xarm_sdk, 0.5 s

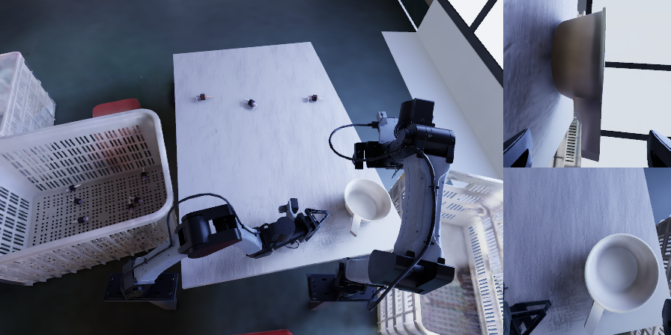R 274 -355 732, 46 0 -89, 0 -100 1, 98. L 201 -260 484, 44 -89 -13, 7 -11 99, 77. Camera -160 -10 1344, 55 -2 -83, 0 -100 2
right.set_servo_cartesian([273.8, -355.3, 731.9, 179.6, -27.7, 0.4])
right.set_gripper_position(850)
left.set_servo_cartesian([201.3, -259.7, 484.1, 97.2, 0.8, 26.1])
left.set_gripper_position(665)

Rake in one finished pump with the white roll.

left.set_servo_cartesian([173.9, -339.5, 475.9, 95.2, 1.3, 17.5])
left.set_gripper_position(662)
